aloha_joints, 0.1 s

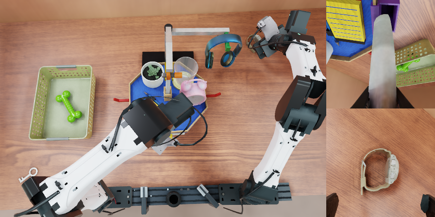R joints -16 136 111 -32 -16 -48, 576 -375 82, 59 10 -80, 50 -82 26, 84. L joints -53 86 89 -94 -30 78, 212 111 250, 38 31 -87, -74 67 -8, 21. Camera 33 31 895, 32 0 -95, -2 -100 -1
[-0.923, 1.501, 1.551, -1.635, -0.516, 1.365, 0.22, -0.275, 2.367, 1.938, -0.554, -0.278, -0.831, 0.90]

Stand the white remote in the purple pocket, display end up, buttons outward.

[-0.922, 1.515, 1.533, -1.633, -0.512, 1.377, 0.00, -0.275, 2.367, 1.938, -0.554, -0.278, -0.831, 0.90]
